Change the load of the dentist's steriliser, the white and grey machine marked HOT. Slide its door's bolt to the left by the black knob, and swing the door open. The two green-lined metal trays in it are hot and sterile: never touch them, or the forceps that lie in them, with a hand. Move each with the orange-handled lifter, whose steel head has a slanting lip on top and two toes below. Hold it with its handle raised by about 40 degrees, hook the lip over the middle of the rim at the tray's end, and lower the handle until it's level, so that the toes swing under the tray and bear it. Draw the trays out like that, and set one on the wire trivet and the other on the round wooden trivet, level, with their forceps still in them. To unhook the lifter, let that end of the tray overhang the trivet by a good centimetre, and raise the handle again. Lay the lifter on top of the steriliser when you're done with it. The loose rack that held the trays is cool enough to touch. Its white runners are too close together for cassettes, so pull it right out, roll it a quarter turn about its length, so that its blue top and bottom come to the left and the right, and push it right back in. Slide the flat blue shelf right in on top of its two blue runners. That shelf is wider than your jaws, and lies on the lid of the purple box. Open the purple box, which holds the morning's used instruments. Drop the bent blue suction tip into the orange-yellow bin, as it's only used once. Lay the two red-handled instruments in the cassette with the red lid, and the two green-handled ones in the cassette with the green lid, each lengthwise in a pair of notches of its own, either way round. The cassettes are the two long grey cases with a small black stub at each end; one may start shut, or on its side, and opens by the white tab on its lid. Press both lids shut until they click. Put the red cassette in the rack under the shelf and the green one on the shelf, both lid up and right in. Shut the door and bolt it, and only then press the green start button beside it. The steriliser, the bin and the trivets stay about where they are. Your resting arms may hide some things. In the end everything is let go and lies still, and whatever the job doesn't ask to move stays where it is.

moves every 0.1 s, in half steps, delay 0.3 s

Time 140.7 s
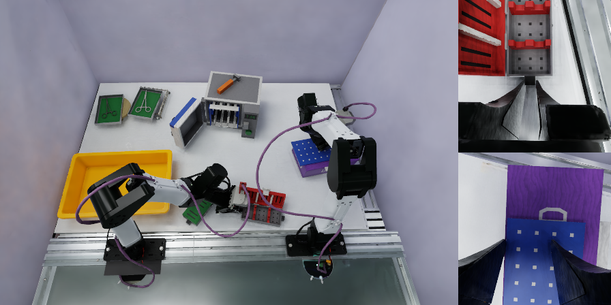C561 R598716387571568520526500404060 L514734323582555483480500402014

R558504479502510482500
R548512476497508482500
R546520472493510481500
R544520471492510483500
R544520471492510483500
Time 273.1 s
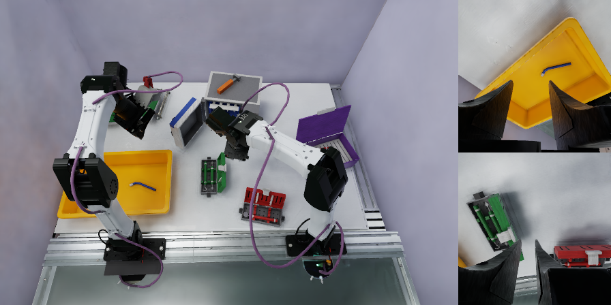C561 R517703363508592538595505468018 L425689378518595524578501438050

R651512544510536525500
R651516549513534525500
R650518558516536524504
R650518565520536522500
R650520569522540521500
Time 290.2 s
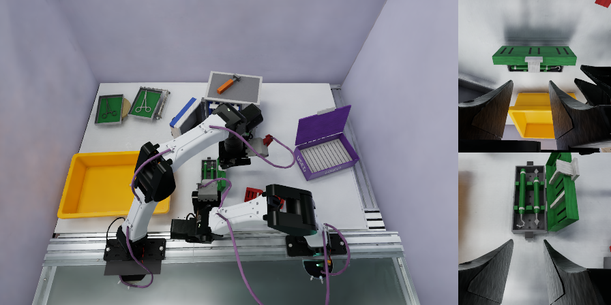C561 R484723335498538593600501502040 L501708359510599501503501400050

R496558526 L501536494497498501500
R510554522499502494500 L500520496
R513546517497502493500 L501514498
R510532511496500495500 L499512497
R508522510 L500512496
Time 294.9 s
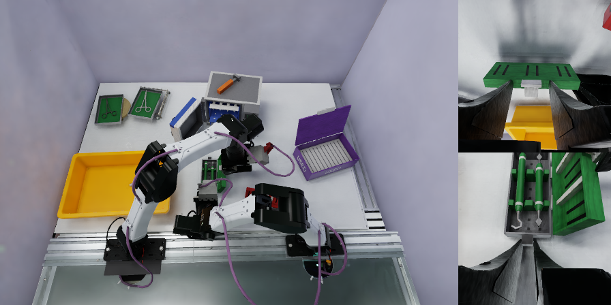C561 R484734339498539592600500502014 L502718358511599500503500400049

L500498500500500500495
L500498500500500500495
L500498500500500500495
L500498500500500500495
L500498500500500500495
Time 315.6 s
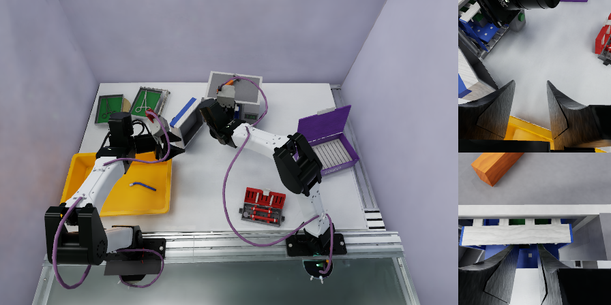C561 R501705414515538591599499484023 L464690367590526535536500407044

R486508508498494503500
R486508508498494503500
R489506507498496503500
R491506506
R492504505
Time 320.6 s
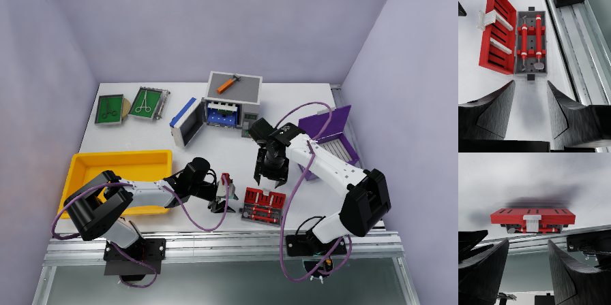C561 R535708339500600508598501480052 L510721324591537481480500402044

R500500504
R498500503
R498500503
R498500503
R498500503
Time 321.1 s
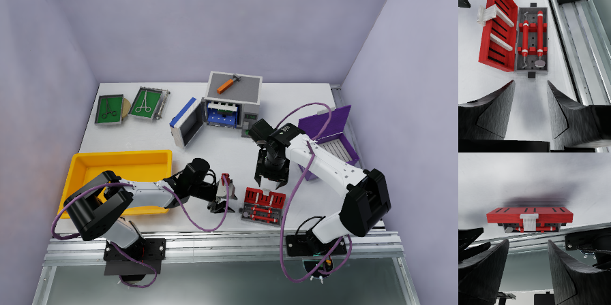C561 R536708338502600507598500480052 L510721324591538483481500402044

R498500503
R498500503
hold
R497506505 L504502500501500498500
R496512510503498502500 L508506503502500497500
R494522513 L516514505503500495500
R495530516503498502500 L523520505504500493500
R498532515 L527528502504500493500
R500534514 L529532499507500493500
R505532508498498499500 L526532495506500494500
R507528504498498496500 L521530492505500496500
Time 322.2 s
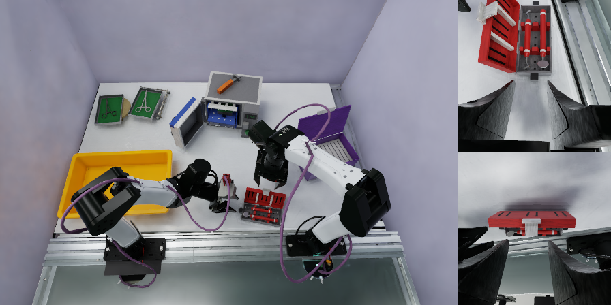C561 R535711339500600509598501480052 L511725325591537483481501402044

R507520504 L514524492501500498500
R507514504 L509520494500500500500
R505510503 L506512494
R505510503 L505504496
R505510503 L505500496
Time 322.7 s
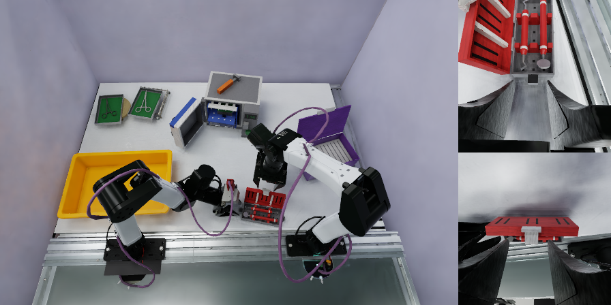C561 R535714339501600509598501480052 L514733324591537482481500402044

R503506502 L505498496
L503498495
L504500493
L503500495
hold
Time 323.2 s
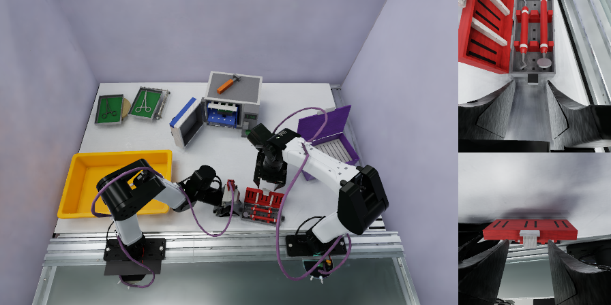C561 R536716340502600508598500480052 L514734324591537482481500402044

hold
hold
hold
L500502500500500500460
L500500500500500500460
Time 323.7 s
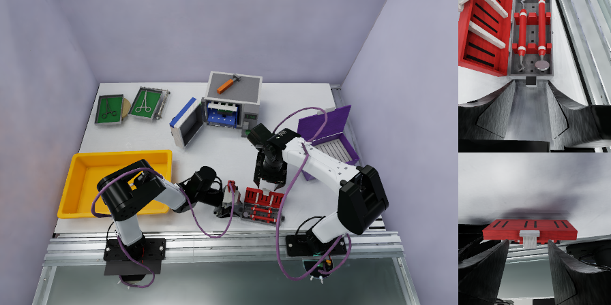C561 R536716340502600508598500481052 L515733324591537482481501402044

L500500500500500500469
L500500500500500500487
R499504502 L500500500500500500487
R498508503 L500500500500500500487
R499516506501502503500
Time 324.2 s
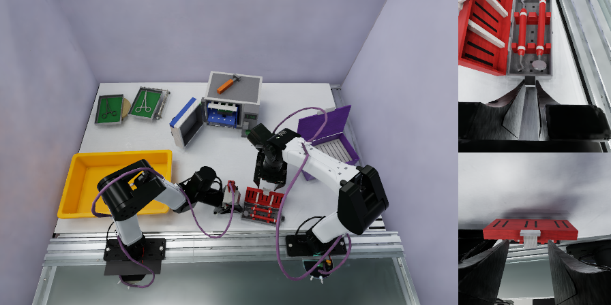C561 R536716340502600508598500481052 L515733324591537483481501402014

R497522508
R502524504
R502522501498500499500
R501514498
R500508500
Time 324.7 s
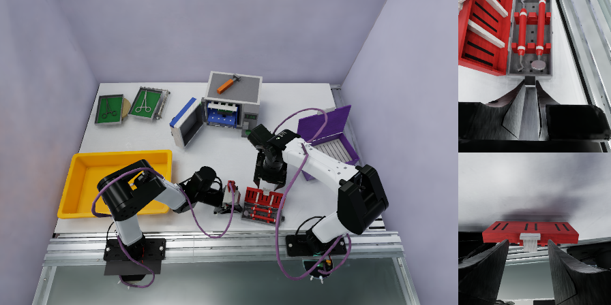C561 R536717340501600509598500480052 L515734324591537483481501402014

R500506500
R500506500
R500506500
R500506500
R501504498
hold
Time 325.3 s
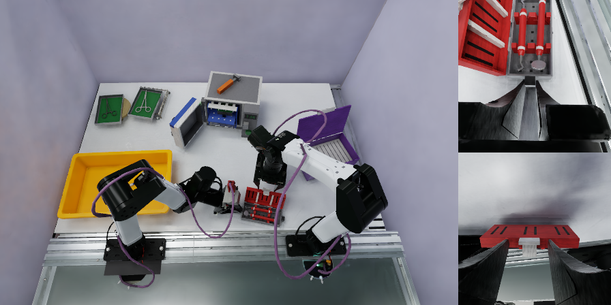C561 R536719340502600509598500480052 L515734324591537483481501402014

hold
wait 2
R500500500499500502495
R500500500499500502495
R500500500499502502495
R498500499499502502495
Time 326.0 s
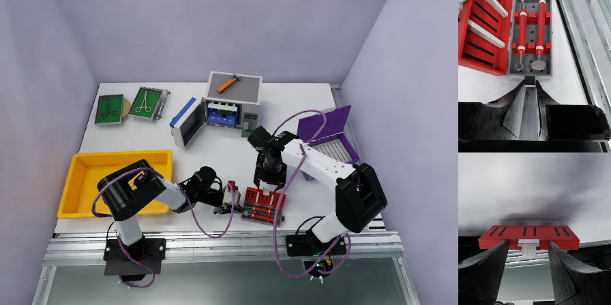C561 R536720340502600508598500480051 L515734324591537483481501402014

R498500499499500502495
R498498499499500502495
R498498499499500502495
R498498499500500500495
R498498499500500500495
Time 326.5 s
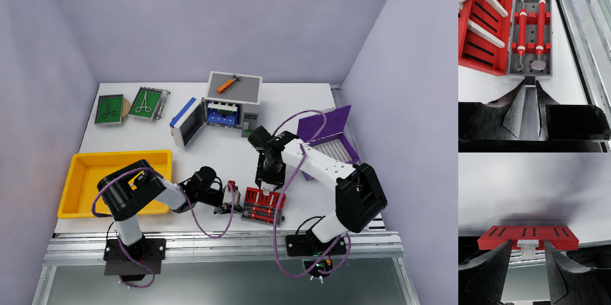C561 R537720340502600508598500480043 L515734324591537483481501402014

R498498499500500500495
R498498499500500500495
R498498499500500500495
R498498499500500500495
R498498499500500500495
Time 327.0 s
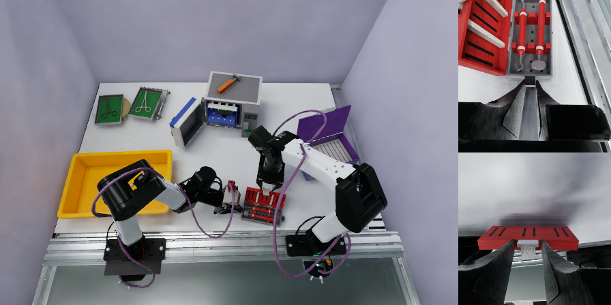C561 R537720340502600508598500480033 L515734324591537483481501402014

R498498499500500500495
R497498501500500500495
R497498501500500500495
R499500502500500500495
R500494496503504499508
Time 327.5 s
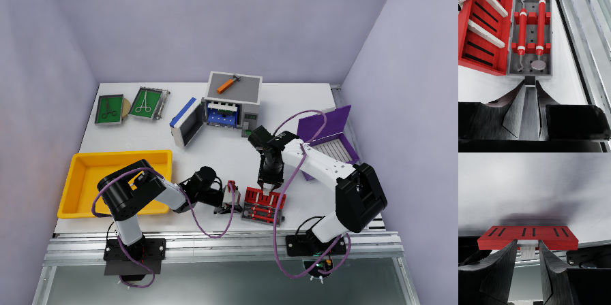C561 R537720340502600508598499480028 L515734324591537483481500402014

R501490491506506499500
R503484480513510494500
R502476471520512491500
R501474461530514490500
R500472458536514492500
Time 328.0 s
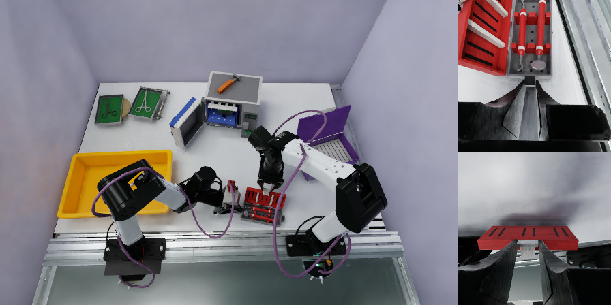C561 R537719340503600509598499480028 L515734324591537483481500402014

R500480458539514494500
R499486460539514494500
R500494462538514495500
R499498464536514494500
R497506467536514499500
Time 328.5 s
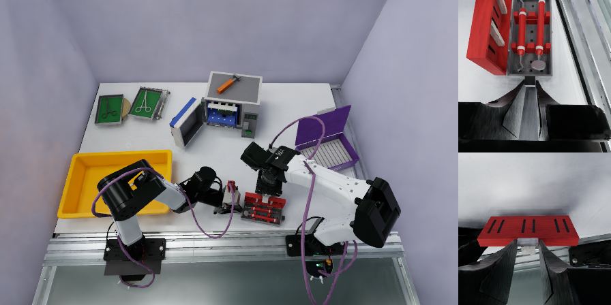C561 R535715332507596527598498479028 L515733323591537482481501402014

R496510469536514499500
R495518471534512502500
R492524471531512503500
R490536470524510503500
R486544470518508504500
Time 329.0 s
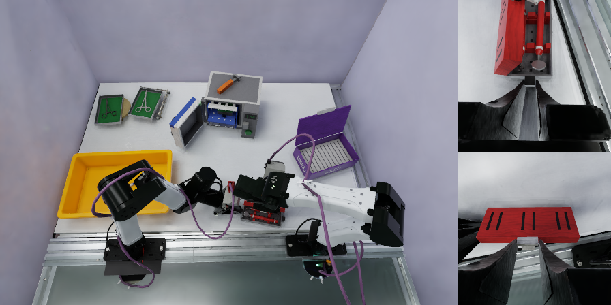C561 R533716322511587547598499479028 L515733323591537482480500402014

R489546477511508505500
R491544485508506505500
R497534493508504503500
R503530499507502500500
R503520502507502500500
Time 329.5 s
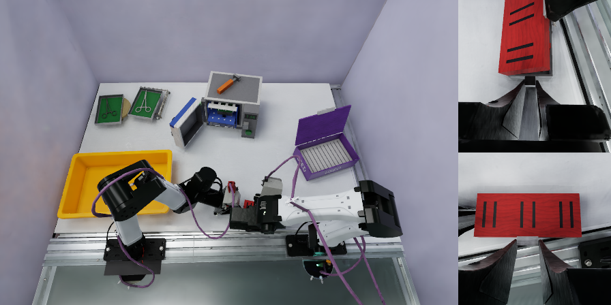C561 R532723314512584553598499479028 L515734323591537482480500402014

R503514507507502500500
R505508508507502500500
R504508509507502500500
R504506509507502500500
R504506509507502500500
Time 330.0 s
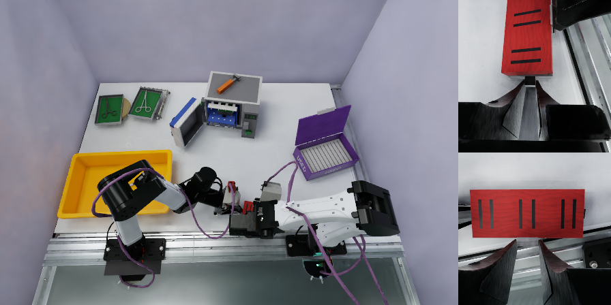C561 R531726313512584553598499480028 L515734323591537482481500402014

R504506509506502499500
R505504510506502499500
R505500510507502497500
R504498509506502499500
R502496508506502499500
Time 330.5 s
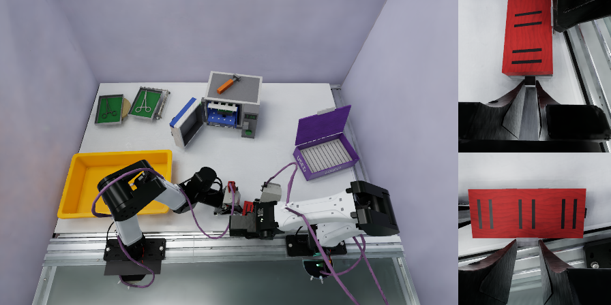C561 R531727313511584553598500480028 L515734323591537482481500402014

R500494507
R500494507
R500494507
R500494504
R500496504
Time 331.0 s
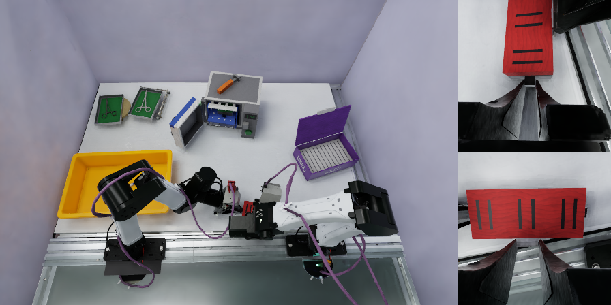C561 R531727313512583554598499479028 L515734323591537483481500402014

R500496504
R501496503 L500500496
R499496502 L499500494
R499496502 L499500494
L499500494
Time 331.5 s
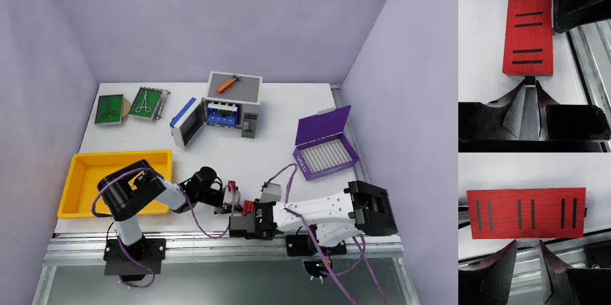C561 R531727314512583555598500479028 L515733324591537483481501402014

L499500494
L499500494
L499500494
L499500494
L498500496
L500500496
R499498502500498500490 L500500496
L499500497
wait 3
R497504501
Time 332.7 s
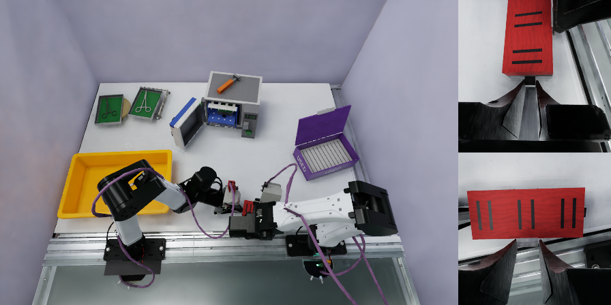C561 R531727314512582555598500478028 L515733324591537483482501402014

R494510499501498503490
R491518499
R489526498501500506490
R492534497
R493542496
R496544495499500502490 L500500496
R503546492497500498490 L500500496
R504542490 L500500496
R504540490494502499490 L500500496
R502538489493502500490 L500500496
R504538490493502500490 L501500494
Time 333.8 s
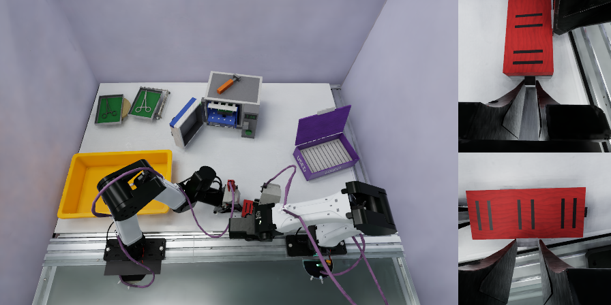C561 R531728315512581558598500480028 L514734324591537484482501402014

R502538489493502500490 L500500496
R504536490493502500490 L500500496
R504536490493502500490 L500500496
R504534490493502500490 L500500496
R504534490493502500490 L500500496
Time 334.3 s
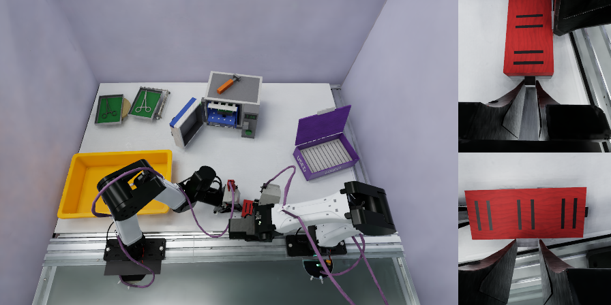C561 R531729315512581558598500480028 L514734325591537484482501402014

R504534490493502500490 L500500496
R504534490493502500490 L500500496
R504532490494502499490 L500500496
R504532490494502499490 L500500496
R504532490494502499490 L500500496
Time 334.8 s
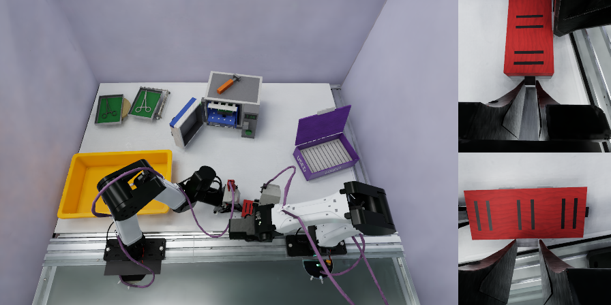C561 R531729315512581558598500480028 L514734325591537484483501402014

R504530490493502500490 L500500496
R504530490493502500490 L500500496
R504530490493502500490 L500500496
R504530490493502500490 L500500496
R504530490493502500490 L500500496
R504530490493502500490 L500500496
R504530490493502500490
R504530490493502500490
R504530490493502500490
R504518490493502500517
R504508490493502500517
R504508490493502500515
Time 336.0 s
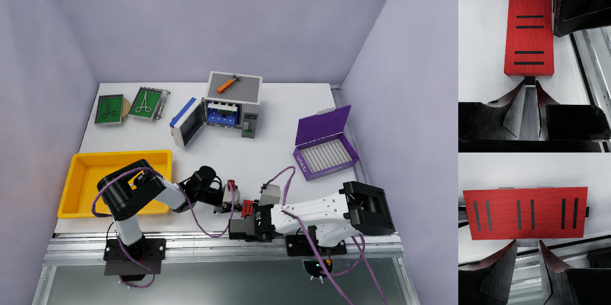C561 R531729315512581558598500480028 L514734325591537484483501402014

R501508491494502501500
R504492490496504500500
R511476490495504497500
R520444487494504491500
R529418487496504488500
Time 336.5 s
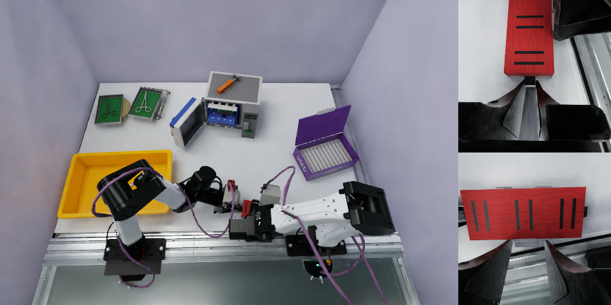C561 R532730314513581557598499480043 L514734324591537484482501402014

R522406483490498494500 L496500510
R515410476482494498500 L495500530502488501490
R484430488471480513500 L499484535507486497490
R456446503463466526500 L502470539509486494490
R434460542470448540500 L504450547514478490490
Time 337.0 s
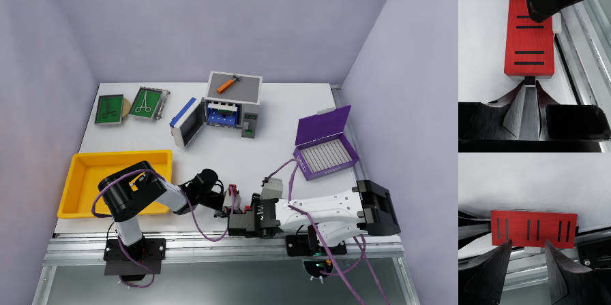C561 R531716316512579560598500479044 L515733319590536476475499403014

R413462568481432557500 L508430555518472483490
R416456608515420559500 L505424576520452482490
R430456636547414557500 L500426594518434483490
R465454643578416537500 L482438613514408485490
R488442648601422523500 L467444625510388487490
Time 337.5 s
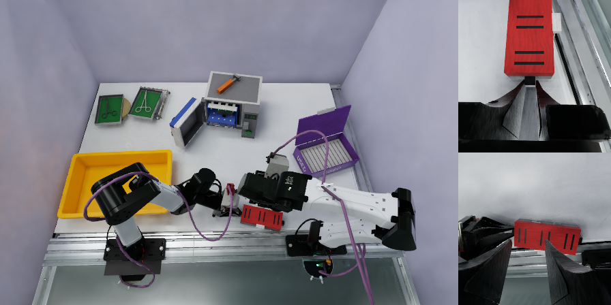C561 R528702332488581557597522489044 L513730321592536482480501402014

R513430631616432503500 L446450629507372488490
R531420618622444489500 L432446632507360488490
R531426587609454480500 L421446627508356486490
R527430564595462479500 L411446624508352486490
R508454536567466483500 L403452611507356488490
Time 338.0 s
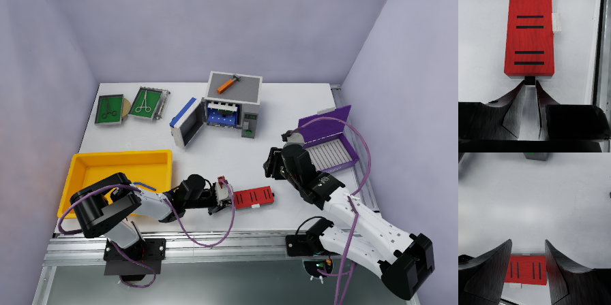C561 R540701357472553580595525517044 L506729331588542524525503403014

R497480517544470490500 L399454602509358489490
R474482505529470495500 L418444595511372486490
R459480498522468499500 L436434588515386483490
R450474497520466503500 L459438581516410482490
R449476494516468505500 L478446573515430483490
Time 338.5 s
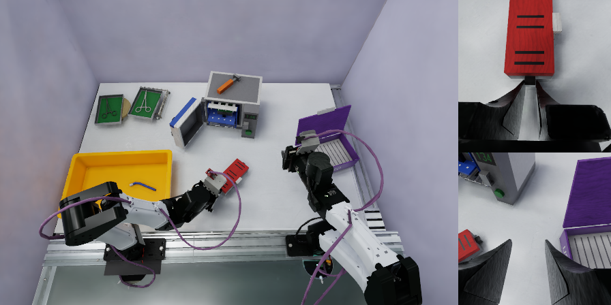C561 R556700368479526594598501522044 L491729344546546576584507446014

R449480494514468504500 L498452576515454483490
R450484493513468506500 L511448585518468483490
R453484492513470506500 L507448591519472484490
R458484493510474506500 L511450589519476484490
R465482495508478505500 L512450576519480484490
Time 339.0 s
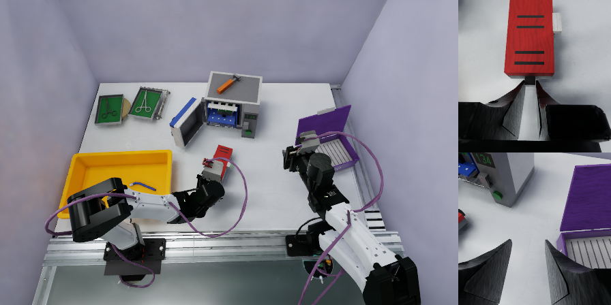C561 R555699369476523594597499525044 L489726352522546586596505472014

R472482497507484504500 L511450566519482484490
R480490497503488502500 L508450555521484485490
R486496496501492503500 L510448549521484485490
R494500499 L510446544521484485490
L510446541520484487490
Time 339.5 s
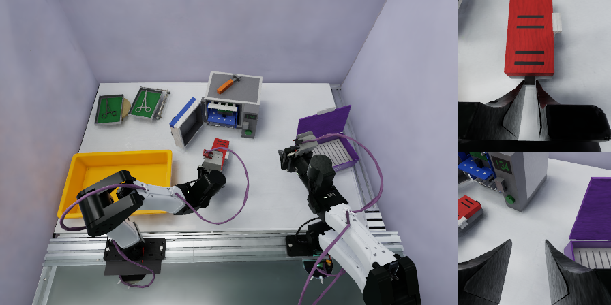C561 R551697368468518593594500533044 L488727359518546587597505477014

L510446541520484487490
L510446541520484487490
L506450539518484486490
L497462531515484491490
L490476520512488496490
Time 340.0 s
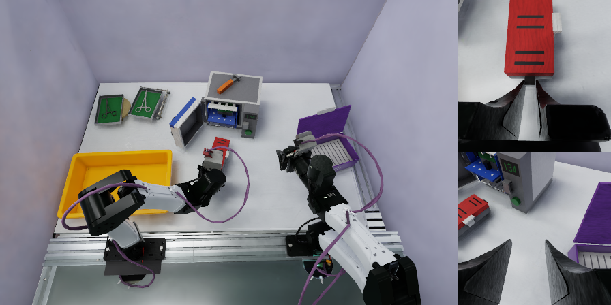C561 R550697368464517592593501537044 L490725361519544588597503478014

L491488511508492498490
L493496503
L496502500
L495506497
L496510495
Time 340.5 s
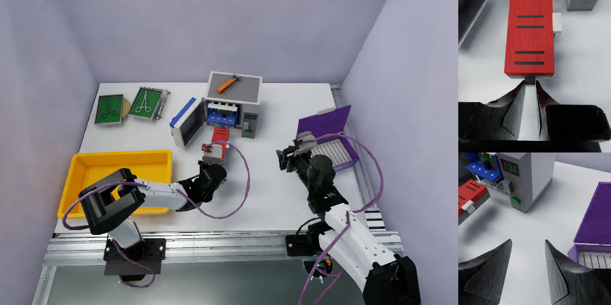C561 R550697368464517592593501537044 L490720365515536592599500484014

L496510495
L496510495
L496510495
L496510495
L498508496
L499506497
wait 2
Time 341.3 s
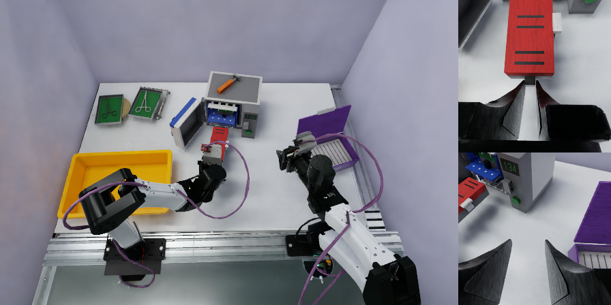C561 R550697368464517592593501537044 L489720365514536592599500485014

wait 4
L504500505
L507498511
L509496524
L512490533
L516480543
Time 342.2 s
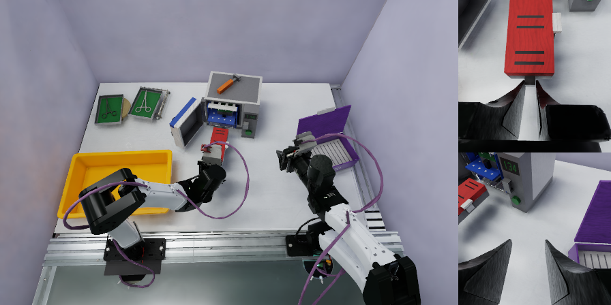C561 R550697368464517592593501536044 L489721365515536592599500484014

L523470547504502493490
L523468543505502492490
L522470537505500492490
L520472524505500492490
L522472518505500492490
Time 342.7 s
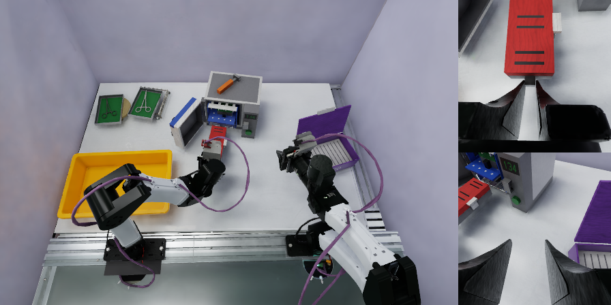C561 R550697368464517592593501536044 L488723370513539591599503485014

L520472513505502492490
L520472513505502492490
L519472512507500493490
L518472513506500494490
L516474512506500494490
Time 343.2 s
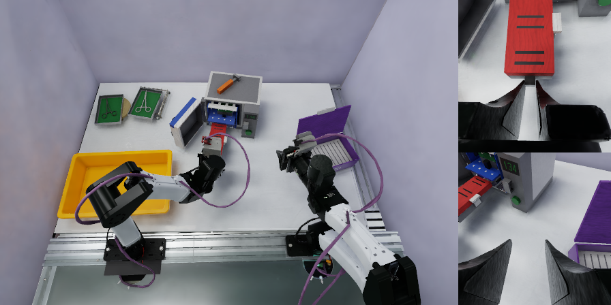C561 R550697368464517592593501536044 L488723373513539591599502485014

L512482507505500496490
L503494502
hold
hold
hold
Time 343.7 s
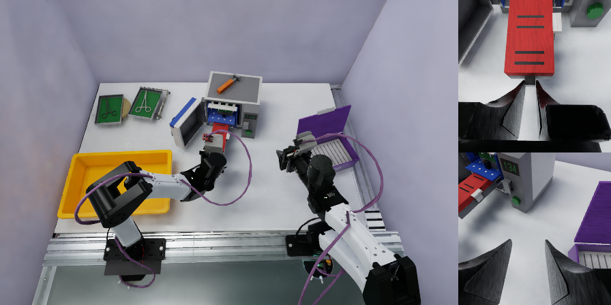C561 R550697368464517592593501536044 L491719374514536592599500485014

hold
L500502504
L503502511499502502490
L505502519
L505500529
L504496531
L505496526499500497490
L504496517
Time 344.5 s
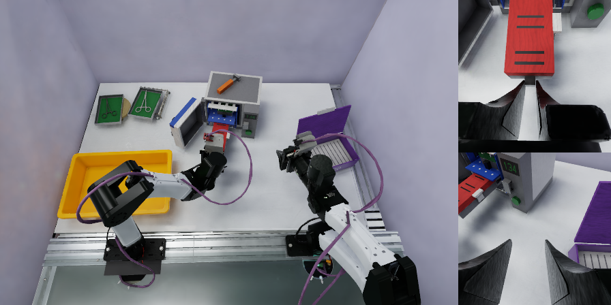C561 R550697368464517592593501536044 L491719376514536592599501485014

L506498509
L506498506
L504498505
L504498505
L504498505
